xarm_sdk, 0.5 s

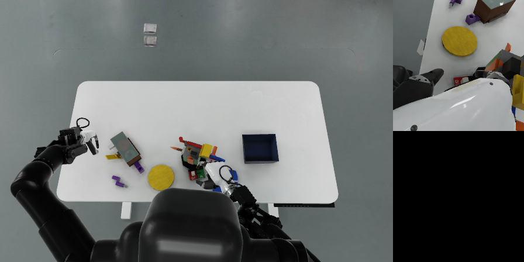R 299 -33 133, 11 75 -65, 98 1 17, 44, tips -18 110 204, -18 177 219, -32 110 174, -53 115 167, -72 125 156. L 428 384 96, -29 -36 -89, 90 22 -38, 17, tips 30 118 189, 33 172 200, 39 126 149, 60 131 142, 82 135 135. Camera 15 -40 1221, 40 1 -92, -2 -100 -2
right.set_servo_cartesian([299.3, -33.0, 133.0, 164.9, -47.8, 101.8])
right.set_gripper_position(420)
right.move_thumb(-18.0, 109.9, 203.5)
right.move_index(-18.1, 177.2, 219.3)
right.move_middle(-31.6, 109.7, 174.0)
right.move_ring(-52.9, 115.2, 167.1)
right.move_little(-72.0, 125.0, 156.4)
left.set_servo_cartesian([427.8, 384.4, 95.8, -157.0, 15.1, 109.8])
left.set_gripper_position(177)
left.move_thumb(30.3, 117.9, 189.4)
left.move_index(32.8, 171.8, 199.7)
left.move_middle(38.7, 126.3, 148.5)
left.move_ring(60.3, 130.7, 141.8)
left.move_little(81.5, 134.5, 135.4)

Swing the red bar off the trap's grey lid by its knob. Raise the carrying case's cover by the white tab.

right.set_servo_cartesian([301.7, -30.5, 164.2, 166.8, -49.5, 101.8])
right.set_gripper_position(396)
right.move_thumb(-17.9, 109.6, 203.6)
right.move_index(-18.0, 177.5, 219.2)
left.set_servo_cartesian([431.1, 389.7, 97.3, -154.6, 18.0, 115.0])
left.set_gripper_position(232)
left.move_thumb(30.3, 118.0, 189.3)
left.move_index(32.8, 171.7, 199.7)
